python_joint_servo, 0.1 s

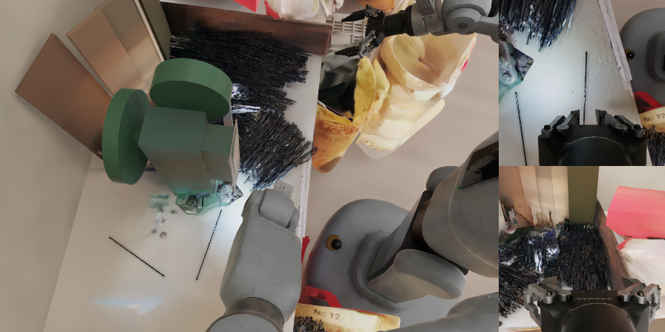R joints -108 41 54 126 47 -34 -5, 423 -340 208, 80 21 -57, 26 -97 1, 102. L joints 144 50 -65 -111 -65 41 13, 345 189 62, 0 -4 -100, -100 -9 0, 26. Camera 312 339 1023, 16 -29 -94, -87 -48 0
right.servo_j([-1.889, 0.724, 0.942, 2.197, 0.820, -0.593, -0.088])
right.gripper.move(0.102)
left.servo_j([2.511, 0.875, -1.129, -1.937, -1.136, 0.708, 0.228])
left.gripper.move(0.026)

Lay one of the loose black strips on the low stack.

left.servo_j([2.565, 0.985, -1.115, -1.877, -1.170, 0.700, 0.185])
